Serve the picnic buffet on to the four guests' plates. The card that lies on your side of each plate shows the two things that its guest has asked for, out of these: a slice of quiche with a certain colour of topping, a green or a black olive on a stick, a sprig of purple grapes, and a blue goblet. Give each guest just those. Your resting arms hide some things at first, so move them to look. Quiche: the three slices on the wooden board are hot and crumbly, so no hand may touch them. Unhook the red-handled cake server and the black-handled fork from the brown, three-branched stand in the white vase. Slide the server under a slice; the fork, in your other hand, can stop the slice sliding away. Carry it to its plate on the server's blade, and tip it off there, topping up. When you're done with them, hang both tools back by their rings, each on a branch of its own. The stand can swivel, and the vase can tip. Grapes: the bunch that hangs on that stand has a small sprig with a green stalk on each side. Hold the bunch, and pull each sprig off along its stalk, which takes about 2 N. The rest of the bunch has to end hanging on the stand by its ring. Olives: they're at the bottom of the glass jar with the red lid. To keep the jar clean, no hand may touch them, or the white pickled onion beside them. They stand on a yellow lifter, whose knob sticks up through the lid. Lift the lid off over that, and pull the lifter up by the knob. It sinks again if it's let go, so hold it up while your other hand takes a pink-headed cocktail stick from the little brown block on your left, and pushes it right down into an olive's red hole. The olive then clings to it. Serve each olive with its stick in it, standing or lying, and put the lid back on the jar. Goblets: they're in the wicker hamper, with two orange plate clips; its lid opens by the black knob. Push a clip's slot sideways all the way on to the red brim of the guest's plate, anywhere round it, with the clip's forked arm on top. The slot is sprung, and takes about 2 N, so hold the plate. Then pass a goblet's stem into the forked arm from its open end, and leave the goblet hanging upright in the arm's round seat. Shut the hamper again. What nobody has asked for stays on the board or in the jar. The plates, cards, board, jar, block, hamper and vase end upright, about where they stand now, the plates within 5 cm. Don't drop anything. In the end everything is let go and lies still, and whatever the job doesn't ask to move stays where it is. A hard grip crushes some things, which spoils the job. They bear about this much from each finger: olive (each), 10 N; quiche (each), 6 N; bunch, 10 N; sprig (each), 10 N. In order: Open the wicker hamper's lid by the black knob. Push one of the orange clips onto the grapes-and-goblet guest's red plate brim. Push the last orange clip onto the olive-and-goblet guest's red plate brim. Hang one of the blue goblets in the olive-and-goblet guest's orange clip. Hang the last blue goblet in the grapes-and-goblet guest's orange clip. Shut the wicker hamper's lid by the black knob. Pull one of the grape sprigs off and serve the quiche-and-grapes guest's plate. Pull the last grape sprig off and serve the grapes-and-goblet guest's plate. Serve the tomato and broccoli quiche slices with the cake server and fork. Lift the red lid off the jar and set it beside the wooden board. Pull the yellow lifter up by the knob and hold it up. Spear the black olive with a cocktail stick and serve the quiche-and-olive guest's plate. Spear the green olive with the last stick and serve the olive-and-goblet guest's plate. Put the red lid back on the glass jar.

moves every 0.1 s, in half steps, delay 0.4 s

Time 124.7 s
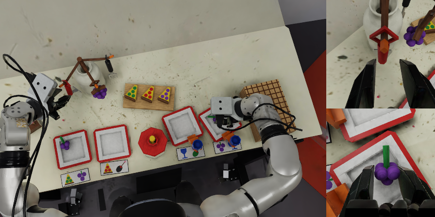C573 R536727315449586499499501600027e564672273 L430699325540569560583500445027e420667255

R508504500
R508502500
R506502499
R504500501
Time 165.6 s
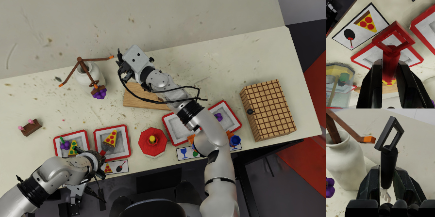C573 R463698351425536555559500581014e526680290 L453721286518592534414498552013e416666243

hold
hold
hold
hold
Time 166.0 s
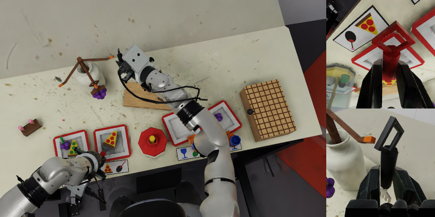C573 R463698351425536555559500581014e526680290 L453721285519593533414499552013e416666243

L500506500493500505490
L500512498484500509490
L499516494476498509490
L494516490475496511490
L494506490475496511490
L496498491477498511490
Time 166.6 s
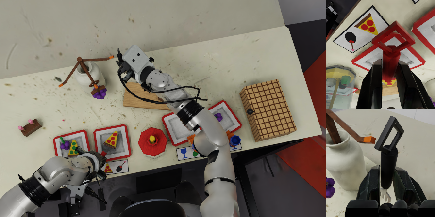C573 R463698351425536555559500581014e526680290 L454722286518593532415498553013e416667244

L498492491477498511490
L498492491475498511490
L498490491475498511490
L496490491475498511490
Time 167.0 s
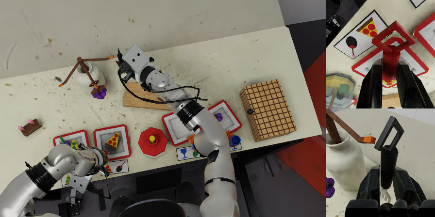C573 R463698351425536555559500581014e526680290 L454723286511597521415498553013e419668251

L493490484477498509490
L491492477480498508490
L486494470482500506490
L485496468487500505490
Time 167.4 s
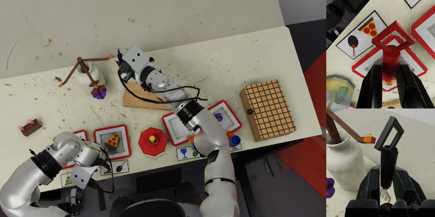C573 R463698351425536555559500581014e526680290 L454722286504599510415498553013e422666257

L481494463489500504490
L481492465491500504490
L485484466
L486478468498502500490
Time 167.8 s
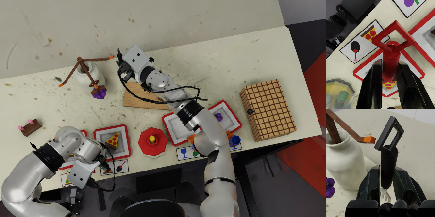C573 R463698351425536555559500581014e526680290 L452720283499600501415499552014e423663260

L488466471503500495490
L491456474508502492490
L497466485506502493490
L504484491
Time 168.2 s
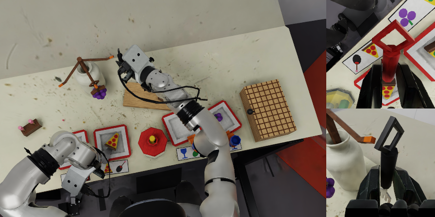C573 R463698351425536555559500581014e526680290 L448719278497600497414499551013e421661256

L507496495
L505498497
L502498498
hold
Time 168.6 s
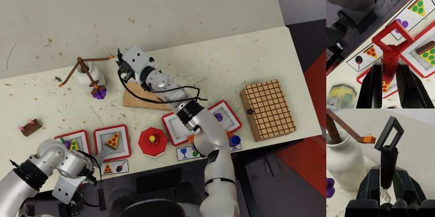C573 R463698351425536555559500581014e526680290 L446713275499600501414498551013e419658250

hold
hold
hold
hold
hold
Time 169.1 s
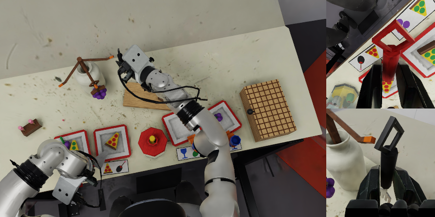C573 R463698351425536555559500581014e526680290 L447713274500600501415499552013e419658250

L498494510502488490490
L494488519504474480490
L488484528508464473490
L484482533510462474490
L484482533510462474490
L484480535510462474490
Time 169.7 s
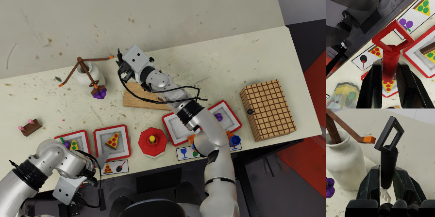C573 R463698351425536555559500581014e526680290 L447712274504600500413504549013e419658249

L483482533508462473490
L484482535508460473490
L483482533506460475490
L483482533506460475490
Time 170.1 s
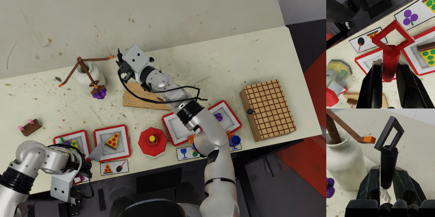C573 R463698351425536555559500581014e526680290 L445710278520598505406518530013e417658244

L485482531502460472490
L485484531502458472490
L485484530500458471490
L484486527500458471490
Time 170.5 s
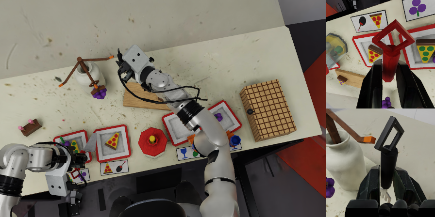C573 R463698351425536555559500581014e526680290 L443707283533593514406532510013e416658241

L484486527498458471490
L483486529498458471490
L483486529496458471490
L481488529496458472490
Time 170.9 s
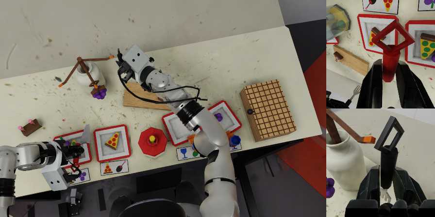C573 R463698351425536555559500581014e526680290 L441705288544587523412547489013e416658239

L480488526494458472490
L480488526494458472490
L480488526492458472490
L480488526492458472490
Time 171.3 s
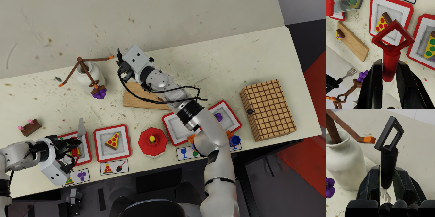C573 R463698351425536555559500581014e526680290 L439703292552579532427561470013e416659239

L480488526490460471490
L480490526490460471490
L479490528490460471490
L482492527488460471490
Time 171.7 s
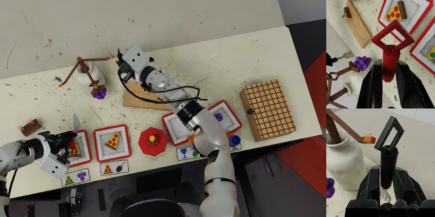C573 R463698351425536555559500581014e526680290 L437701296556572541446569452013e416660238

L482492527488462471490
L482494527486462470490
L484494525486464470490
L482494525484464470490
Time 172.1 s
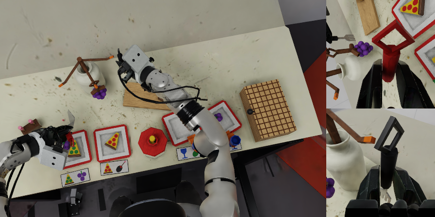C573 R463698351425536555559500581014e526680290 L435700300557565549470573438013e416660238

L484494525485464468490
L484494525485464468490
L485496523483466467490
L485496523483468467490
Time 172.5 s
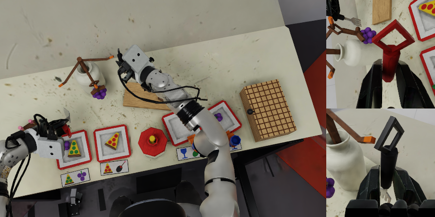C573 R463698351425536555559500581014e526680290 L432699305556560557497570429013e416661239

L483498523481468467490
L483498523481468467490
L482498525481468467490
L480496526482468469490
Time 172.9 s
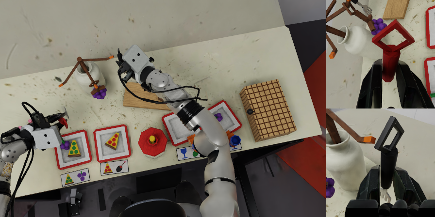C573 R463698351425536555559500581014e526680290 L431699309555555562524561425013e416662239

L480494526483470467490
L480494524483470467490
L480492526483470467490
L480490526483470467490
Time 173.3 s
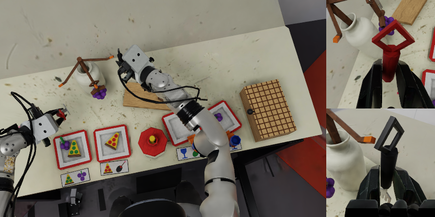C573 R463698351425536555559500581014e526680290 L430699312555552565547545424013e416663241

L480492526481472465490
L480492524481472465490
L489492524489478475490
L493494521495486487490
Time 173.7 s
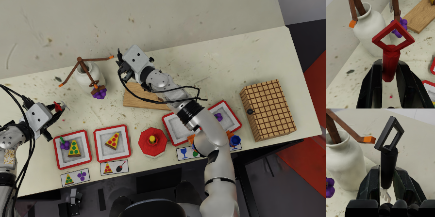C573 R463698351425536555559500581014e526680290 L428700316553550568566525430013e416664244

L500496520499492494490
L498494520499494496490
L498494518499494496490
L498494518499494496490
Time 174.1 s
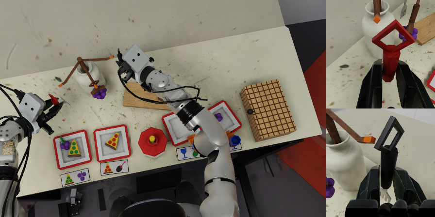C573 R463698351425536555559500581014e526680290 L427700320553548570578505438014e417665247

L499494514501494496490
L496492509
L495490505
L495490503
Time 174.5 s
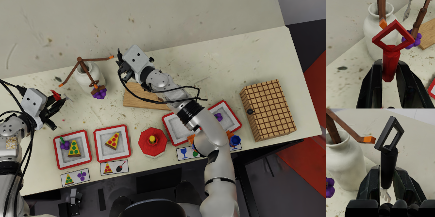C573 R463698351425536555559500581014e526680290 L428701323552548570580501440014e418666249

L495492503
L495492503
L495492503
L496494501
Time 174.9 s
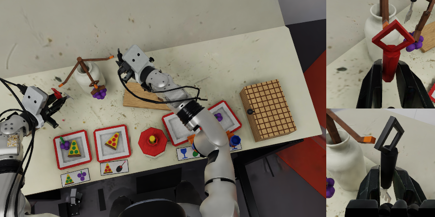C573 R463698351425536555559500581014e526680290 L428701324552547571581500441014e418666250

L498496500
hold
hold
hold
hold
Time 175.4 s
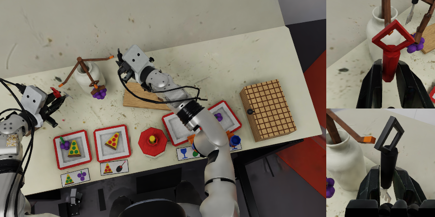C573 R463698351425536555559500581014e526680290 L428700325551547572581501442014e418666250

R494504499500498500490 L503502505
R488506497 L506504510
R486508497500496500490 L507506514500502500490
R486510497 L505508515
R488510497 L505508513
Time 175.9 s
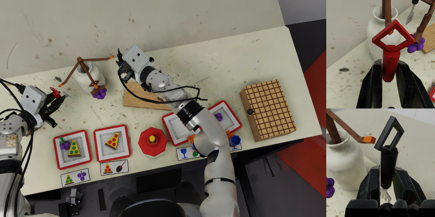C573 R463698351425536555559500581014e525680290 L428700324551547572581501442014e418666250

R486510497 L505508513
R486508497500498500490 L507508514502502502490
R486510497 L507508514
R486510497 L508508512
